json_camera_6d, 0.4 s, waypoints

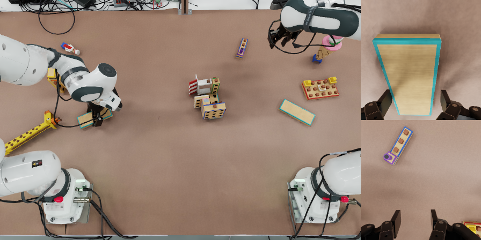R 430 -332 1009, 1 35 94, 98 -21 7, 50. L -428 -8 1103, -45 51 73, 43 84 -33, 78. Camera 1038, -1 -35 -94
{"right": {"position": [0.430, -0.332, 1.009], "rotation": [-0.219, -0.912, 0.347, 0.976, -0.207, 0.073], "gripper": 0.050}, "left": {"position": [-0.428, -0.008, 1.103], "rotation": [0.787, -0.167, 0.594, 0.426, 0.843, -0.328], "gripper": 0.078}}

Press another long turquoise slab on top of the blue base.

{"right": {"position": [0.430, -0.332, 1.009], "rotation": [-0.220, -0.912, 0.347, 0.975, -0.208, 0.073], "gripper": 0.050}, "left": {"position": [-0.427, -0.013, 1.105], "rotation": [0.785, -0.172, 0.595, 0.430, 0.843, -0.324], "gripper": 0.074}}
